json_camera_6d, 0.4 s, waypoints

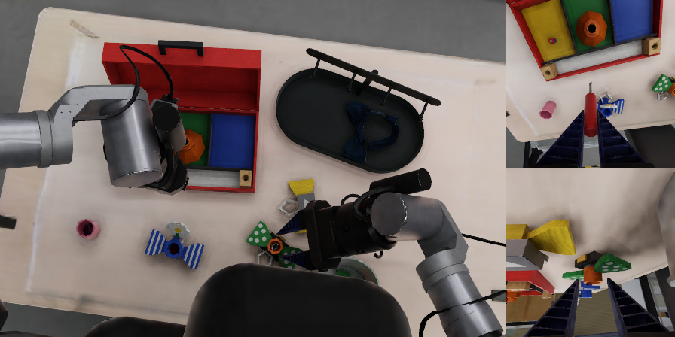R 58 142 1172, -61 23 76, 14 97 -18, 41. L -164 28 1077, 0 21 98, 96 26 -6, 18. Camera 1222, 0 -18 -98
{"right": {"position": [0.058, 0.142, 1.172], "rotation": [0.779, -0.003, 0.627, 0.145, 0.974, -0.175], "gripper": 0.041}, "left": {"position": [-0.164, 0.028, 1.077], "rotation": [0.269, -0.941, 0.206, 0.963, 0.263, -0.056], "gripper": 0.018}}

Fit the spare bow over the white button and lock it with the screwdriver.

{"right": {"position": [0.073, 0.134, 1.147], "rotation": [0.773, 0.001, 0.634, 0.144, 0.974, -0.176], "gripper": 0.042}, "left": {"position": [-0.223, -0.001, 1.087], "rotation": [0.330, -0.919, 0.215, 0.944, 0.325, -0.061], "gripper": 0.000}}
